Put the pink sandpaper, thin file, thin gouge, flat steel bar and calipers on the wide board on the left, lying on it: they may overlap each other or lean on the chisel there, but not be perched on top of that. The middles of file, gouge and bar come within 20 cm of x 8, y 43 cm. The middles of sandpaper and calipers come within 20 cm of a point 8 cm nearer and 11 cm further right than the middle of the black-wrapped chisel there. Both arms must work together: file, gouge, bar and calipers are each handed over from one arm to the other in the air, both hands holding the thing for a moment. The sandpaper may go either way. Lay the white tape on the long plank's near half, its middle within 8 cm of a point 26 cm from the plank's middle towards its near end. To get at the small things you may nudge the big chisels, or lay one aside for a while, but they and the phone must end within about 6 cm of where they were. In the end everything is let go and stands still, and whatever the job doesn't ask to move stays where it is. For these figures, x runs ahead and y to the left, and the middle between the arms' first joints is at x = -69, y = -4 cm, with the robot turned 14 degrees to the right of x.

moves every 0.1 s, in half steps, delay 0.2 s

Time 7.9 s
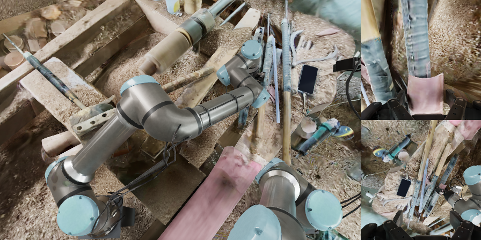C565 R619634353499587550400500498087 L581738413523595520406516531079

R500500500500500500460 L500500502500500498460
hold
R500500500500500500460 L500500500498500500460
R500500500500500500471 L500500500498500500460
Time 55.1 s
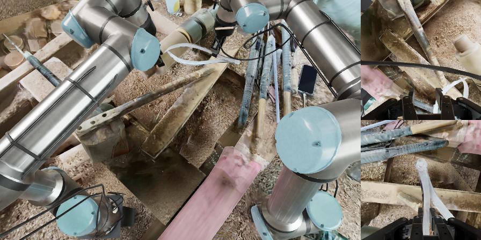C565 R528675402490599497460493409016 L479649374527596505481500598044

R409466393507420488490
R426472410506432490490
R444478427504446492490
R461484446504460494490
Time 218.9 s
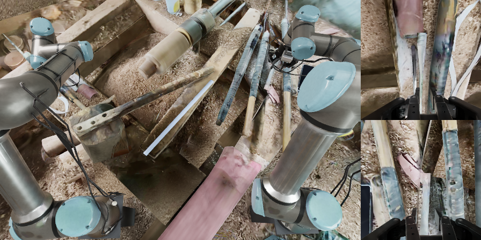C565 R612723422500600499407500537038 L336721420465593509440485422023

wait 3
L508496502498504500500
L532486508498512498500
L567470515496526496500
L613448526494544494500
L661426530491562490500
L707406530489578487500
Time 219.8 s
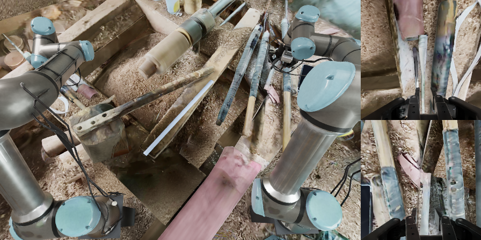C565 R612723422500600499407500537038 L338721421466594509437485423023

L747388525487594487500
L701408516489578489500
L726396505489588489500
L749384489489598487500
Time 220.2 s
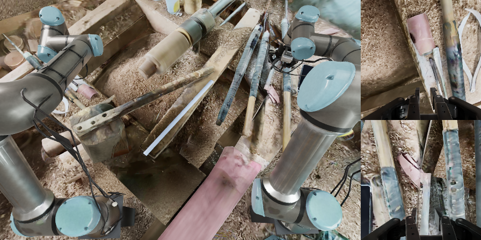C565 R612723422500600499407500537038 L362710425474596514416485447023

L703404486493580490500
L734388468493594490500
L757376447493606488500
L709400452495586490500
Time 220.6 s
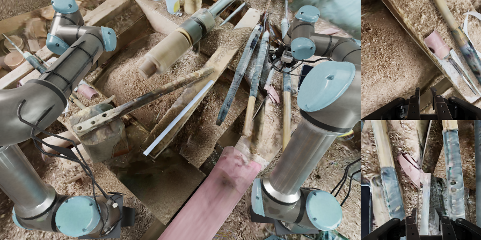C565 R612723422500600499407500537038 L389698425485597517402488482023

L734388430495598490500
L745378406497608488500
L696402418497588490500
L710392394499598490500
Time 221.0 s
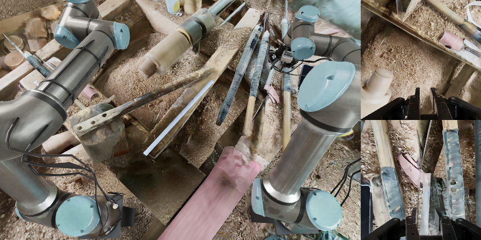C565 R612723422500600499407500537038 L413687420495598518402492516023

L713386375499604488500
L667410396501582490500
L672402377501590488500
L667402366503592488500
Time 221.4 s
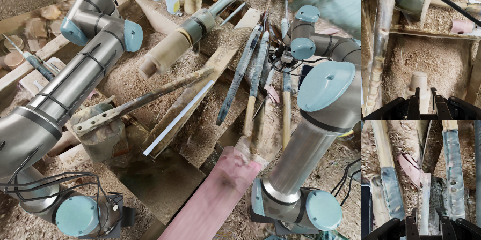C565 R612723421500600499407500537038 L442672407508598516419497558023

L666398352503596488500
L656400348505594488500
L633410357505586488500
L606426377503570488500
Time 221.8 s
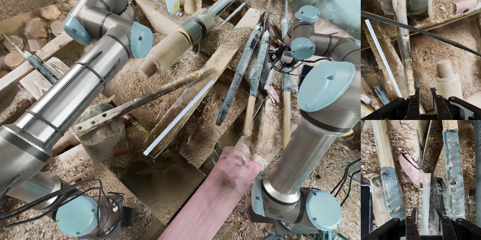C565 R612723421500600499407500537038 L462660392518598512446500584023

L575446408502552492500
L547466438500534494500
L526480463500520496500
L513488481500510498500
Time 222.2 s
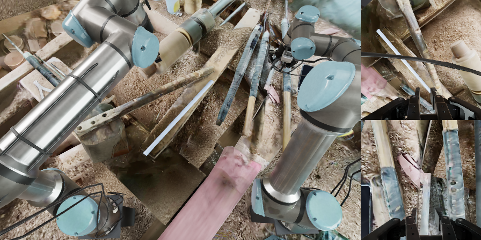C565 R612723421500600499407500537038 L476651377525596506474500597023

L506492490
L502494494
L502496498
hold
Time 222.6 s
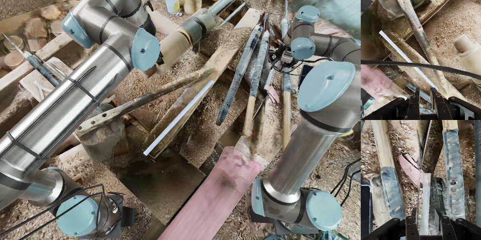C565 R612723421500600499407500537038 L478649374527596505480501598023

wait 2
R502530504502502500500
R505586510502506500500
R505616512500508500500
R504608508500506500500
R502578506
R502548502
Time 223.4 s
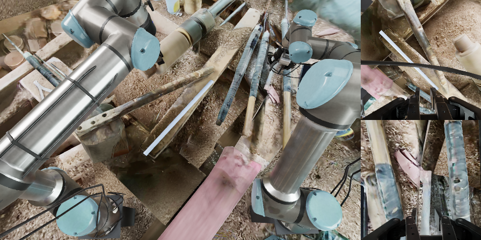C565 R612730423500600500408500538038 L479649374527596505481500598023

R500526500
R500516498
R500510498
R500506498
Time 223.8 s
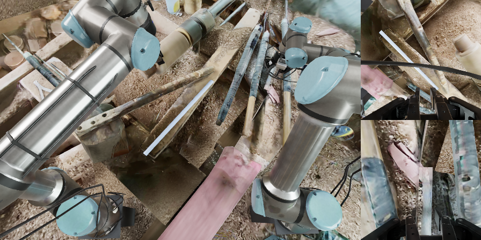C565 R613737423500600500408500540038 L479649374527596505481500598023

R500506498
R500504498
R500504498
R500504498
R500504498
R500504498
R500504498
R500504498
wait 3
R500502500
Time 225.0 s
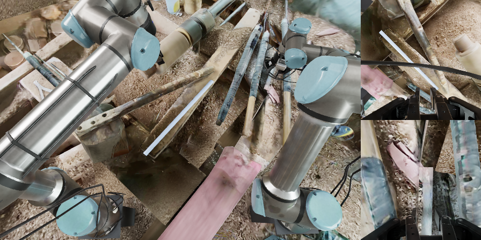C565 R613738423500600500408500540038 L479649374527596505481500598023

R500504500
R500506500
R500506500
R500506500
R500506502
R500506502
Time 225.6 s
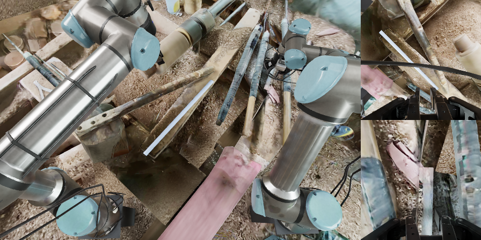C565 R613738423500600500408500540038 L479649374527596505481500598023

R500506502
R500506502
R500506500
R500506500
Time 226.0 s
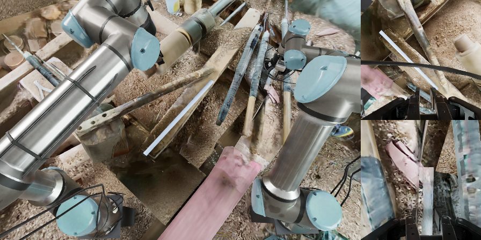C565 R613739423500600500408500540038 L479649374527596505481500598023

R500506500
R500504502
hold
hold
